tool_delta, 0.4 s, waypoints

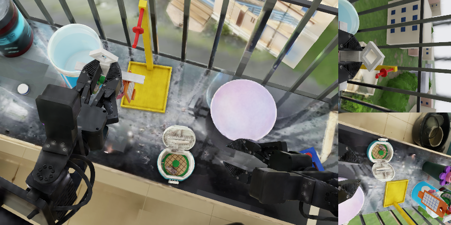R 127 744 135, -54 74 39, 17 -36 92, 28. L -111 621 273, 20 38 90, 97 1 -22, 18. Camera 891, 0 96 29, 100 0 0

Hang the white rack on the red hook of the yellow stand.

R516493521514492478499 L484547509494500501482
